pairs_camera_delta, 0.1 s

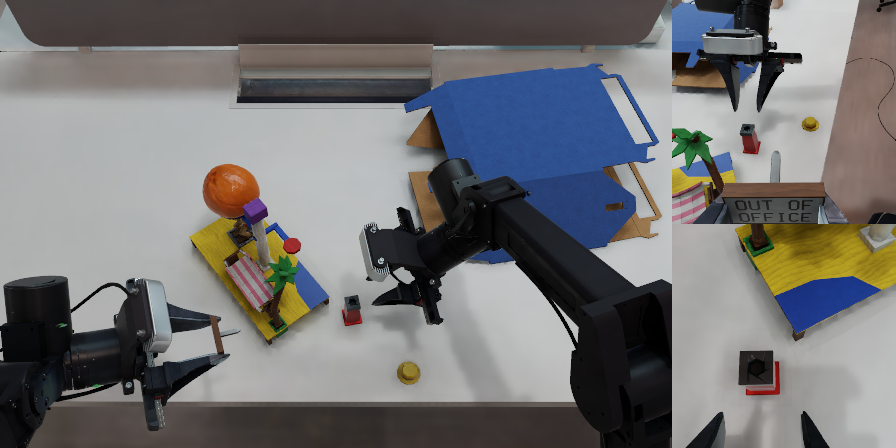R 60 90 883, -67 49 56, -17 -84 52, 40. L -138 130 703, 91 -8 41, 30 82 -49, 43. Camera 867, -1 -53 -85

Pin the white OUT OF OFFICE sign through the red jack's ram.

R: position x=-3 y=+2 z=-8 rotation rx=-1.2 ry=-1.6 rz=+0.4 grip=+1 | L: position x=+0 y=+0 z=-1 rotation rx=+0.1 ry=+0.4 rz=+0.1 grip=-43
